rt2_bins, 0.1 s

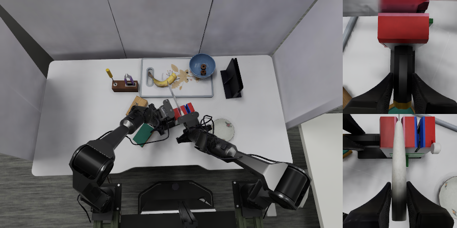R 258 -55 127, 39 15 -91, 37 -93 1, 19. L 315 57 72, 13 -32 -94, -93 -36 0, 25. Camera 59 30 998, 30 -1 -95, -2 -100 0

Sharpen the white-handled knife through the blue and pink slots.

0 124 126 126 128 128 128 255 128 128 128 128 128 128 255
